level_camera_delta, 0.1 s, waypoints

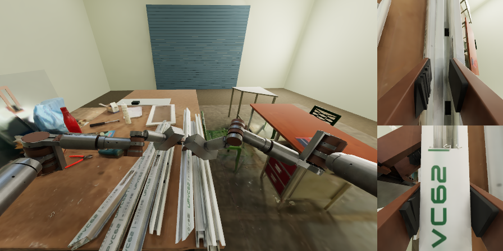R -7 457 521, -61 62 50, 71 70 0, 40. L -44 448 594, 58 57 59, 70 -71 0, 20. Base. Camera 607, 0 50 87, 100 0 0

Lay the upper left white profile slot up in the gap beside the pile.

R500499501500500500460 L492491500499500500499 B500500500
